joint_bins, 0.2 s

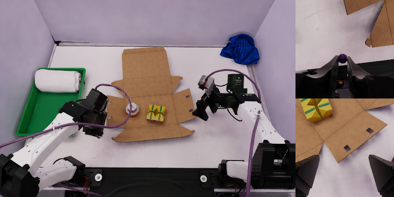R joints 0 72 49 -33 -44 -45, 286 -207 130, 40 70 -59, 86 -51 -3, 92. L joints -29 62 48 -60 -4 -19, 161 221 100, 29 -6 -96, -17 -99 2, 16. Camera -178 9 943, 52 1 -85, 1 -100 0

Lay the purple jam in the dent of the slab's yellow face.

128 128 128 128 128 128 255 114 151 145 131 126 117 0
